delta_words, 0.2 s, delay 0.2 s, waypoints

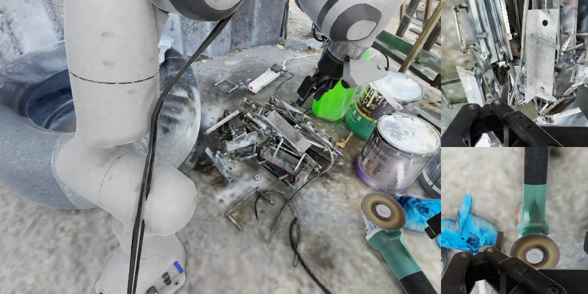R 442 509 258, -2 100 9, -97 1 -24, 88. L 256 514 664, -27 96 10, -81 -17 -56, 74. Camera 717, 0 73 68, 100 0 0

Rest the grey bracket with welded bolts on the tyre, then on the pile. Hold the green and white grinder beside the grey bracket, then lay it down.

R right 0 tipaway 0 close 1 L left 3 up 3 near 4 tipnear 1 cw 1
